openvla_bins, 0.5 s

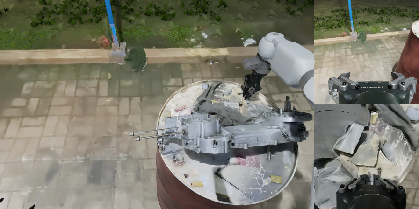R 418 -36 1036, -3 60 80, -19 -79 58, 17. L -413 290 648, 16 -30 94, 98 14 -12, 102. Camera 834, 0 -58 -81

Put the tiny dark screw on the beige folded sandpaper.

128 127 127 128 128 128 44 128 128 128 128 128 128 255
